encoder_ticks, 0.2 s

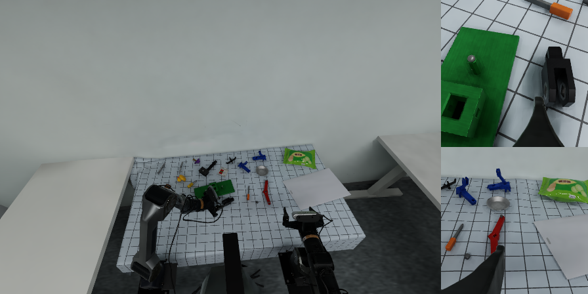R joints -1 3 0 -8 25 3, 171 -319 222, 92 -10 -39, -7 -99 9, 100. L joints -27 121 -41 48 -41 -13, 301 18 50, 28 -72 -64, -93 -37 0, 46. Camera -113 7 984, 66 -1 -75, -5 -100 -3
2032,2081,2049,1958,2336,2080,100,1736,3425,1580,2598,1583,1902,46

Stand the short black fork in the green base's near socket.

2032,2081,2049,1958,2336,2080,100,1716,3461,1552,2564,1582,1916,44
